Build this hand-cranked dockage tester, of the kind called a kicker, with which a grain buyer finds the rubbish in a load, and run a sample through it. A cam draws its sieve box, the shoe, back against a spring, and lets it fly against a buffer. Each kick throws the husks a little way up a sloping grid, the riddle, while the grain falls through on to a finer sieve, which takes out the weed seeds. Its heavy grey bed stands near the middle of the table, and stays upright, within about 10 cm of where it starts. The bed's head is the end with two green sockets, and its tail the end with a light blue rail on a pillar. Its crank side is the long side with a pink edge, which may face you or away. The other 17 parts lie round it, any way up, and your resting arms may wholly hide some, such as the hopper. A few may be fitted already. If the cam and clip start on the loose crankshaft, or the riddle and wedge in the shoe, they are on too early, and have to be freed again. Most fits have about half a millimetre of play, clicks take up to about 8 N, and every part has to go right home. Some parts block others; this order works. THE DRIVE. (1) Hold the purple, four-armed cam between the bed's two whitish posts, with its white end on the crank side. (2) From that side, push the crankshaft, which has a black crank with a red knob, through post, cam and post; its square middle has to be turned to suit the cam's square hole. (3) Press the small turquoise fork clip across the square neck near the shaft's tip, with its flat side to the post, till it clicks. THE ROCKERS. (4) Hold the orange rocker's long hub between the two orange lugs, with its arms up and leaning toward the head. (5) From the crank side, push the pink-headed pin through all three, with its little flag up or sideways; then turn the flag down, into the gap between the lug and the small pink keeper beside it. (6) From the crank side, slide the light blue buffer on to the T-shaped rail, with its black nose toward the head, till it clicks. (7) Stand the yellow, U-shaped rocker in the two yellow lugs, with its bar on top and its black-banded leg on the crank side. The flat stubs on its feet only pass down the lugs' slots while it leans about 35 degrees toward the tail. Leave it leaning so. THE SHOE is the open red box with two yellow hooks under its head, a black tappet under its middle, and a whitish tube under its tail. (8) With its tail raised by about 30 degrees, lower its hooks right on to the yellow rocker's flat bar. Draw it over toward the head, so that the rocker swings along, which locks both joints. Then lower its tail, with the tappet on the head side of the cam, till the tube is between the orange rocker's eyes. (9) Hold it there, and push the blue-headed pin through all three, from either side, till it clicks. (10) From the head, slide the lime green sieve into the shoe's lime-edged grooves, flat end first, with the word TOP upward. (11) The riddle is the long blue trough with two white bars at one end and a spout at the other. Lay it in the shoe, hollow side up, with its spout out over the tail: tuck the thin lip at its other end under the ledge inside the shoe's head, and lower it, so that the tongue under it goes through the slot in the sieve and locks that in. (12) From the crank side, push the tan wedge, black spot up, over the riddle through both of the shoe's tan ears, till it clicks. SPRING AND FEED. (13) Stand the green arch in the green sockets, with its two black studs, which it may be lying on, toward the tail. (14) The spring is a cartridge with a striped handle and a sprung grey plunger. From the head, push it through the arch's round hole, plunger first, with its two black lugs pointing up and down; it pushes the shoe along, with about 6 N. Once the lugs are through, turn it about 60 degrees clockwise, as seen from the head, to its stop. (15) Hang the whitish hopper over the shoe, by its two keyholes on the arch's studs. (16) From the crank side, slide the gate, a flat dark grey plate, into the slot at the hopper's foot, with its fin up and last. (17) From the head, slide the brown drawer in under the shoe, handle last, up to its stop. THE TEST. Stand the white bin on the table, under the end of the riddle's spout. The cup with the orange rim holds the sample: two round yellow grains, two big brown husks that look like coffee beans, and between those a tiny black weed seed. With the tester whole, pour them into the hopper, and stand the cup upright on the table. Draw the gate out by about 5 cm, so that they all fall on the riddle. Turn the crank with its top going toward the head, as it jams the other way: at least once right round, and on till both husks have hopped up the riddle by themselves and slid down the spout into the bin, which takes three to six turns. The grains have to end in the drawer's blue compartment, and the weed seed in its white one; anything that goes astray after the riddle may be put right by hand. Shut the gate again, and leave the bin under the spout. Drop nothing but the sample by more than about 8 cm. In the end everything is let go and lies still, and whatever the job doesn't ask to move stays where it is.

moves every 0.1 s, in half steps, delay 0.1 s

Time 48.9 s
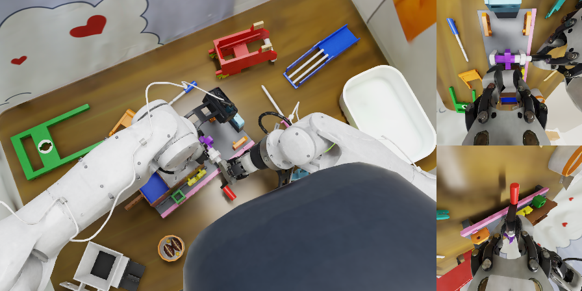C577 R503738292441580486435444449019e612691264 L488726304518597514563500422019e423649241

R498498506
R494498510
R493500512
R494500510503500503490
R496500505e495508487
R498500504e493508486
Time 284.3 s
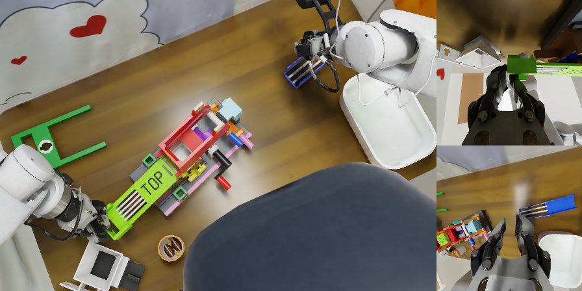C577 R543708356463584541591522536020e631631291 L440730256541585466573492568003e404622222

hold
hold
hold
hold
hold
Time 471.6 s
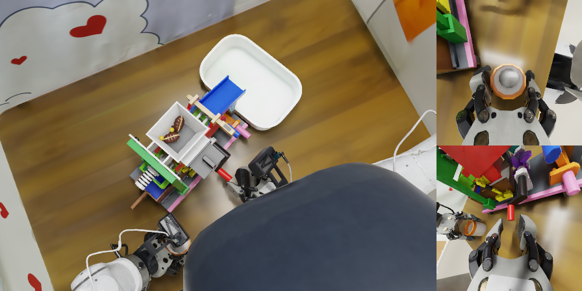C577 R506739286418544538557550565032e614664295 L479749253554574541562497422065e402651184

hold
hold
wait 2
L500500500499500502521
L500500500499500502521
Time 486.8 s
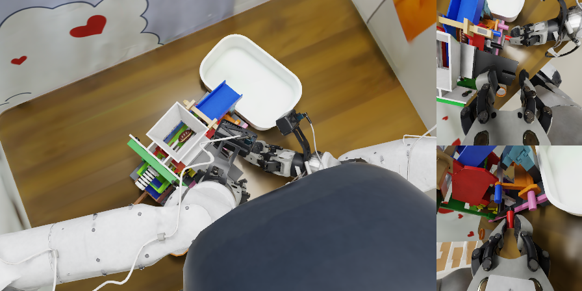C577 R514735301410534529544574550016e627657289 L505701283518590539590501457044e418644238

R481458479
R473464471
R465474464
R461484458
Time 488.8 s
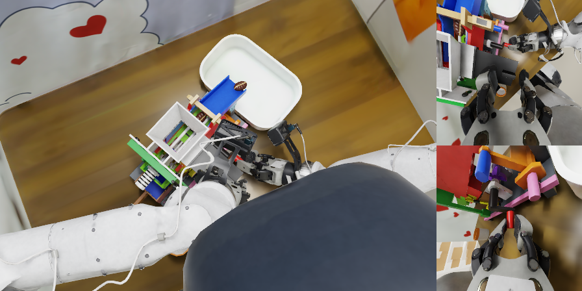C577 R510745298410533529543575550015e623665288 L505701283518590539590501457044e418644238

R515480517
R516478518
R509486510
R504486506
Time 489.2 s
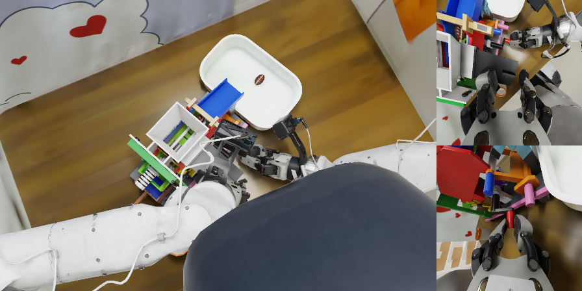C577 R513742300410533529544575550015e625662288 L505701283518590539590501457044e418644238

R504484506
R503482503
R501484503
R501484503
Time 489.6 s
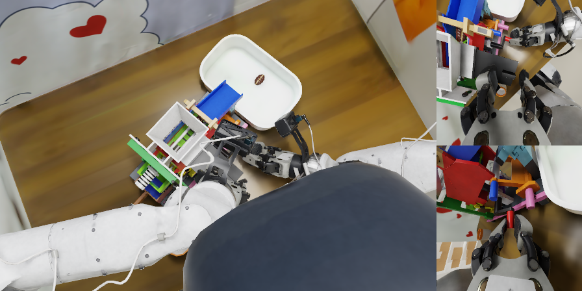C577 R513739301410533529544574550015e627660287 L505701283518590539590501457044e418644238

R501482503
R500486500
R500494500
hold
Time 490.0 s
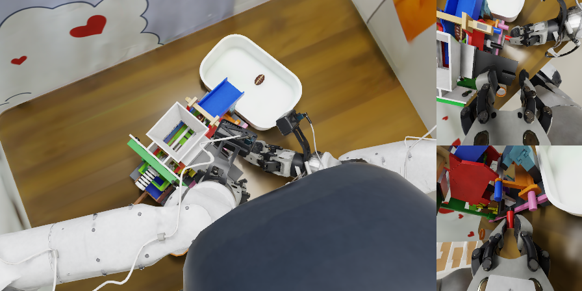C577 R514736302410533529544575550015e628659287 L505701283518590539590501457044e418644238

hold
hold
hold
R496482498
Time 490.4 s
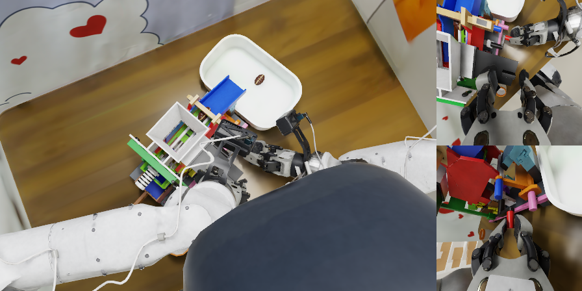C577 R514736302410533529544575550015e628659287 L505701283518590539590501457044e418644238

R493464495
R486458486
R479460478
R473470471
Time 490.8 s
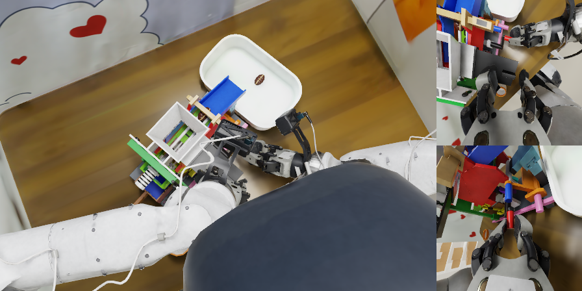C577 R513731300411534530545574550015e629657287 L505701283518590539590501457044e418644238

R467474465
R465488459
R460498455
R468516463
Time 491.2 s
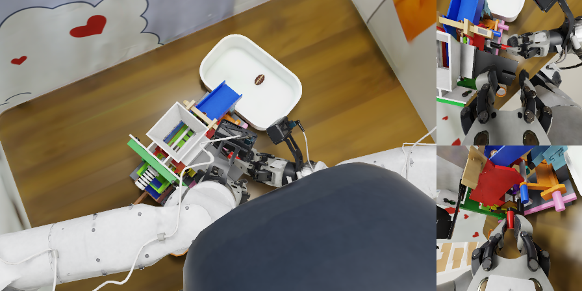C577 R507727294410533529544574550015e628659287 L505701283518590539590501457044e418644238

R474524470
R480534476
R484542480e480538492
R493546491e485534489
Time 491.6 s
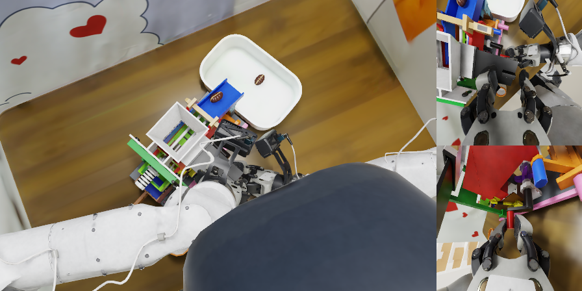C577 R502732288410533529544575550015e623665288 L505701283518590539590501457044e418644238

R499548497
R508546508
R514544514
R520538524
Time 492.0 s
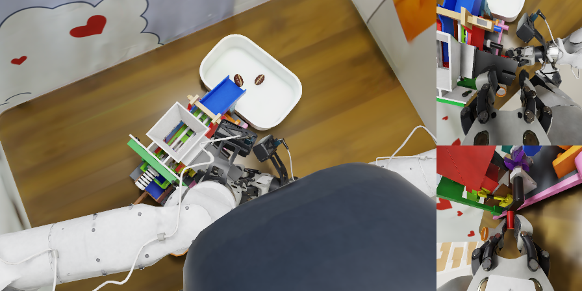C577 R502740288410533529543575550015e620670287 L505701283518590539590501457044e418644238

R526534530
R533522535
R538514540
R535500541
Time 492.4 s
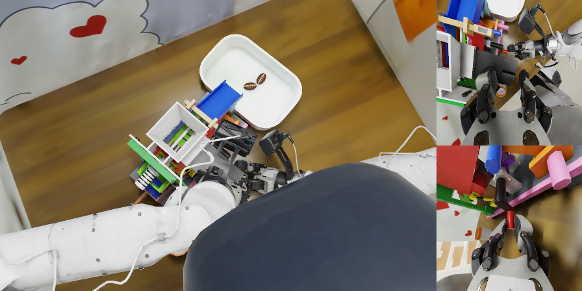C577 R505745292410532528542575550015e620670287 L505701283518590539590501457044e418644238

R531488539
R517490522
R514482519
R517470522
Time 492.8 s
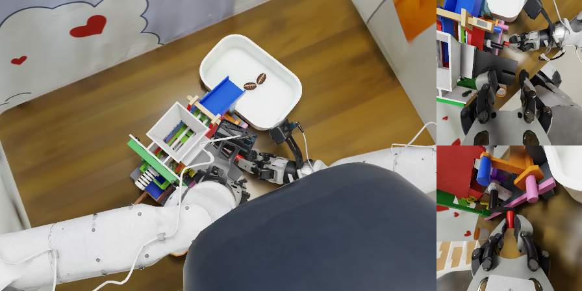C577 R511744299410533528544575550015e624665287 L505701283518590539590501457044e418644238

R514458519e529474488
R508454512e527476487
R502470505
R499488502
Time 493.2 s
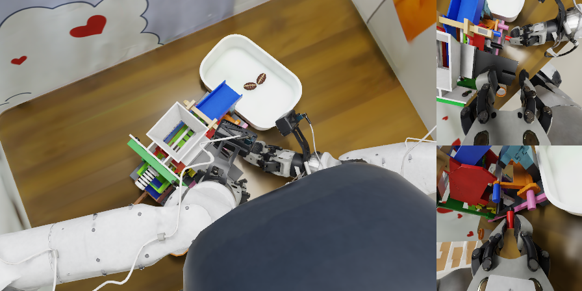C577 R514737302410534529544574550015e629660285 L505701283518590539590501457044e418644238

hold
hold
hold
hold
L496500505500500500489
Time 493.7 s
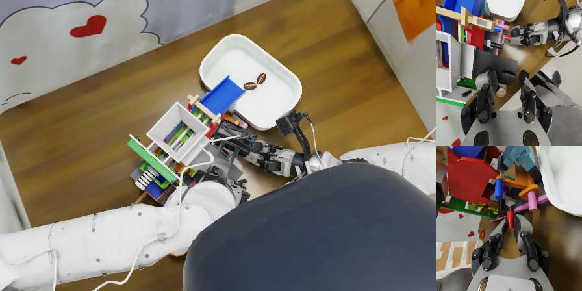C577 R514736302410533529544575550015e629660285 L505701283518590539590501457044e418644238

L492500510500500500489
L489500511500500500493
L489502511
L486502512
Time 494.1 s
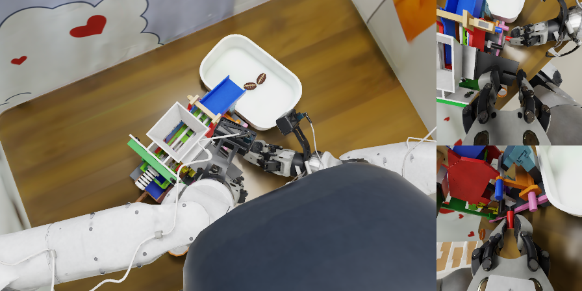C577 R514736302410533529544575550015e629660285 L504701284519590539590500455034e417644238

L485502511
L500500500500500500500
L500500500
hold
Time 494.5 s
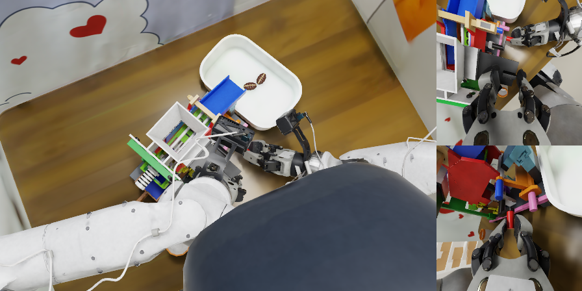C577 R514736302410533529544575550015e629660285 L504701284519590538589500455034e417644237

hold
hold
L497500501500500500467
L497500501500500500467
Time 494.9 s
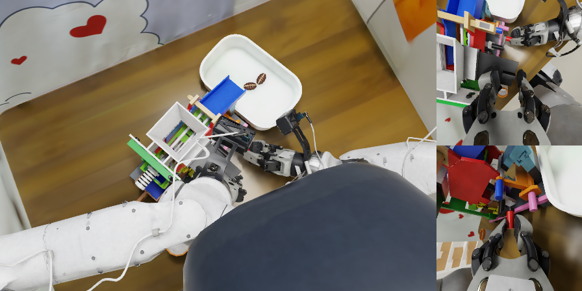C577 R514736302410533529544575550015e629660285 L504701284519590538589500455034e417644237

L497500501500498500471
L499500502500498500471
L500500500500500500471
L500502500
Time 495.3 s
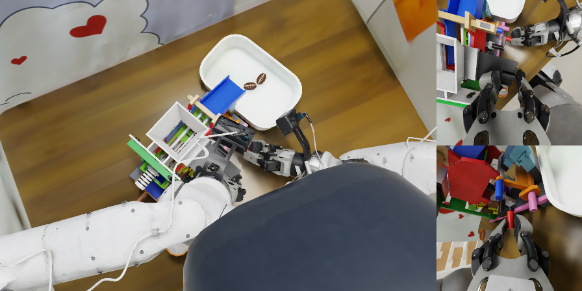C577 R514736302410533529544575550015e629660285 L504701284519590538589500455030e417644237

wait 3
L494500504
L490500509
L490502509
L500500500500500500490
hold
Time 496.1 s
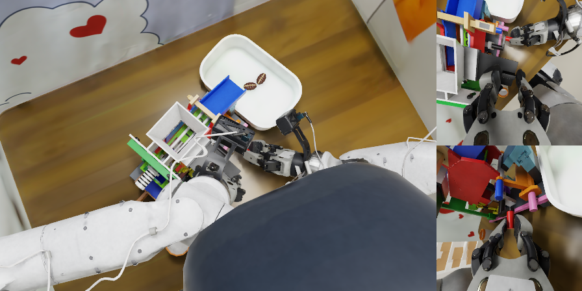C577 R514736302410533529544575550015e629660285 L504701284520590538589500454030e416644237

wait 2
L502500501
L504500502
L500500504
L496500505
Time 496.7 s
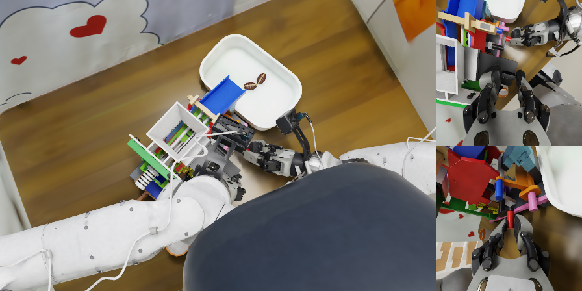C577 R514736302410533529544575550015e629660285 L504701285520590538589500454030e416644237

L492500510
L488500512
L488500512
L500500500500500500490
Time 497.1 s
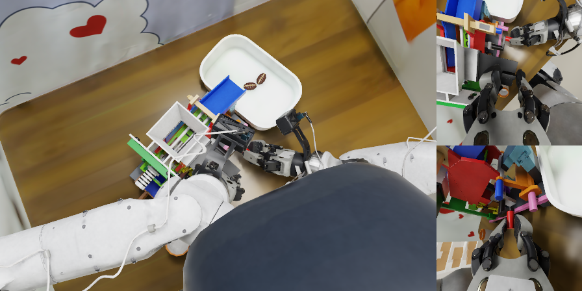C577 R514736302410533529544575550015e629660285 L503701285521591537588499452030e416644237

hold
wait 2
L499496502
L502494501
L498494506
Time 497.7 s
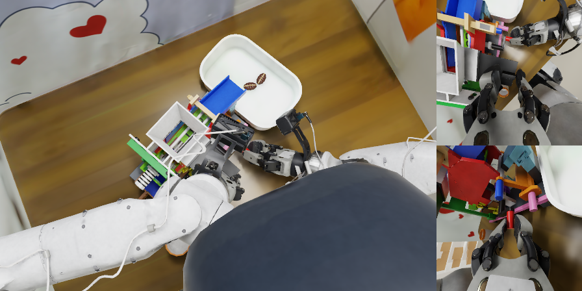C577 R514736302410533529544575550015e629660285 L503701285521591537588499453030e416644236

L494496508
L491496511
L487496516
L485498515
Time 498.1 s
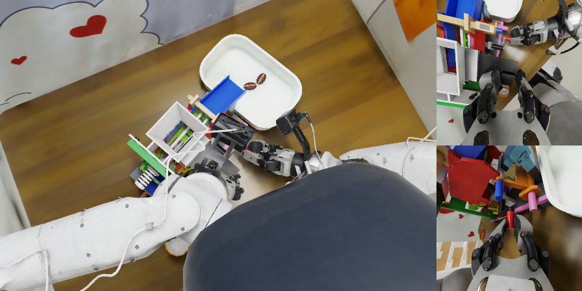C577 R514736302410533529544575550015e629660285 L503701285521591536587499451030e416643236

L482498516
L489498511
L492498510
L492500508
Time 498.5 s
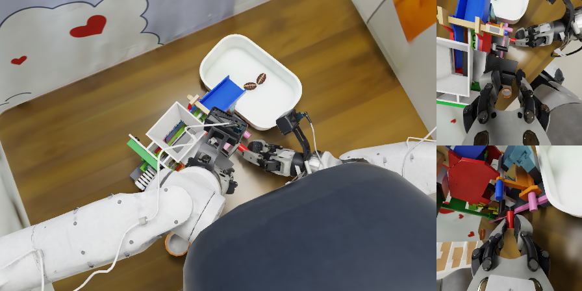C577 R514736302410533529544575550015e629660285 L500701288520591537588500453030e414643235

L490500509
L490500509
L492500510
L492500510
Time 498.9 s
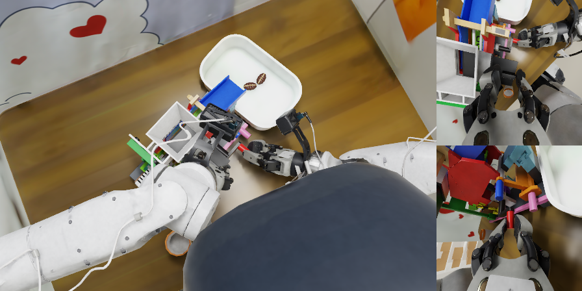C577 R514736302410533529544575550015e629660285 L498701289520591537588500453030e414643234

L492500508
L493500506
L493500506
L493500506
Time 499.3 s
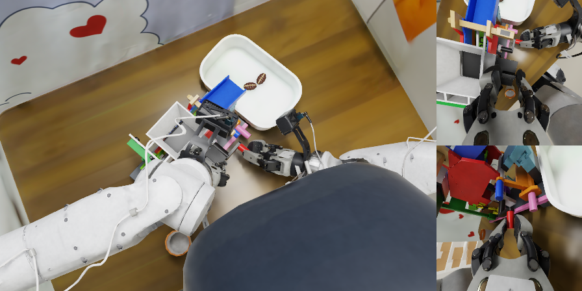C577 R514736302410533529544575550015e629660285 L497701291520591537588500452030e413643233

L494500504
L497500503
Le497490501
Le497490501
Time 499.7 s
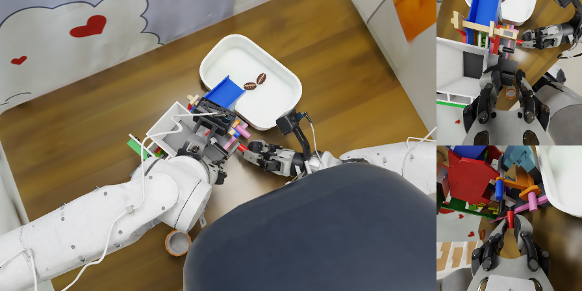C577 R514736302410533529544575550015e629660285 L496701292521591537588499453030e413642233

hold
hold
hold
R500502500500500500519 L500500500500500500514
R500502500500500500519 L500500500500500500510
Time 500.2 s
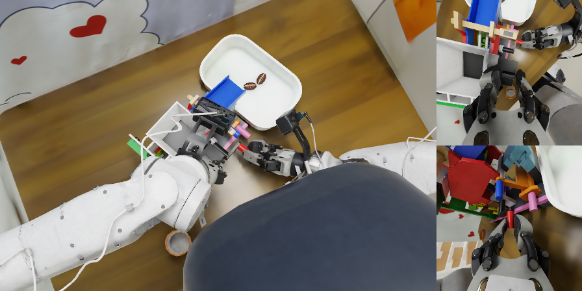C577 R514736302410533529544575550016e629660285 L495701292521591537588499453031e413641233

R500500500500500500518 L500498500500500500508
R501500498500500500506
R508492497 L501490492
R518486494 L501482487
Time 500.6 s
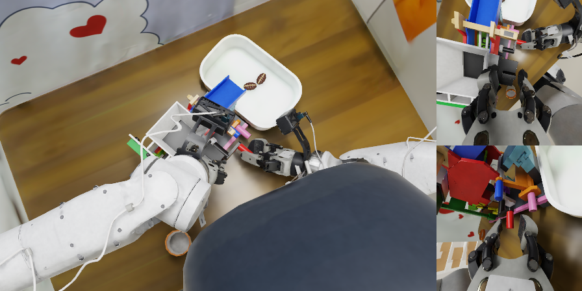C577 R514736302410533529544575550036e630659285 L495700292520591537588499453039e412641233

R536476498499498502500 L506478470500506496500
R549468501499494502500 L511478457501512492500
R553472509500494500500 L509494441500516489500
R547476513500494500500 L505510431500516489500
